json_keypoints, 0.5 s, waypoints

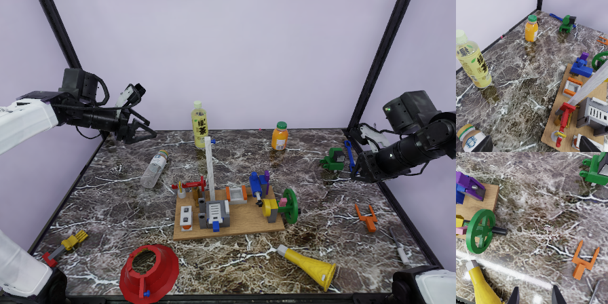R 237 -330 222, 42 21 -88, 27 -96 -10, 27. L 381 223 270, 38 -77 -51, -86 -50 10, 75. Camera -171 -6 653, 76 1 -65, 0 -100 -1
{"right": {"points": [186.3, -354.9, 327.8, 230.7, -307.6, 224.2, 243.4, -352.2, 219.7]}, "left": {"points": [335.2, 315.3, 331.7, 340.3, 199.4, 275.0, 422.4, 247.1, 265.2]}}

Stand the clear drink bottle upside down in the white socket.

{"right": {"points": [186.3, -354.8, 327.6, 230.5, -307.4, 224.0, 243.2, -351.9, 219.5]}, "left": {"points": [377.0, 302.4, 342.1, 397.2, 210.2, 253.8, 451.9, 287.4, 237.8]}}
